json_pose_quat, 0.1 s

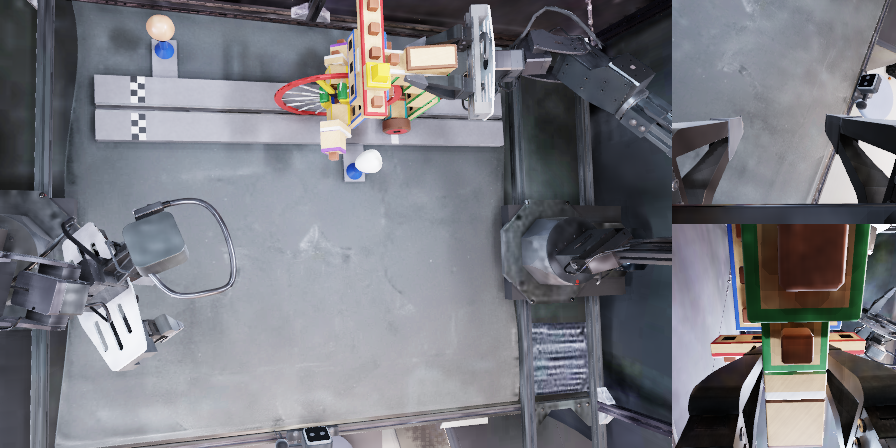R 259 -85 261, -3 96 -27, -100 -3 -1, 31. L -54 237 248, -13 -57 -81, -82 -40 41, 62. Camera -4 197 870, 7 -27 -96, -2 -96 27
{"right": {"position": [0.259, -0.085, 0.261], "rotation": [0.422, -0.575, 0.554, 0.429], "gripper": 0.031}, "left": {"position": [-0.054, 0.237, 0.248], "rotation": [0.295, 0.832, -0.462, 0.087], "gripper": 0.062}}

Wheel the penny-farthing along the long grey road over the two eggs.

{"right": {"position": [0.256, -0.049, 0.260], "rotation": [0.422, -0.574, 0.553, 0.432], "gripper": 0.000}, "left": {"rotation": [0.295, 0.831, -0.463, 0.088]}}
